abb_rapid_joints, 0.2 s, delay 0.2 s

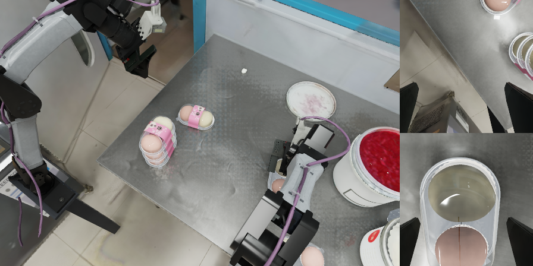R joints -3 121 91 -35 -8 -18, 468 -326 46, 42 11 -90, 28 -96 1, 87. L joints -11 116 130 -74 12 21, 437 205 254, 43 -30 -85, -56 -83 0, 87. Camera 63 -255 823, 41 27 -87, 55 -83 0
T_ROB_R: MoveAbsJ [-3.4,121.2,90.8,-35.2,-7.8,-18.1], vmax, fine, tool0;
T_ROB_R: g_MoveTo 87.0;
T_ROB_L: MoveAbsJ [-10.6,115.8,129.7,-74.3,12.2,20.5], vmax, fine, tool0;
T_ROB_L: g_MoveTo 86.8;

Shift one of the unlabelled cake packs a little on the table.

T_ROB_R: MoveAbsJ [-3.5,121.0,88.5,-34.7,-8.2,-18.2], vmax, fine, tool0;
T_ROB_L: MoveAbsJ [-14.4,127.1,141.5,-76.0,17.5,27.7], vmax, fine, tool0;
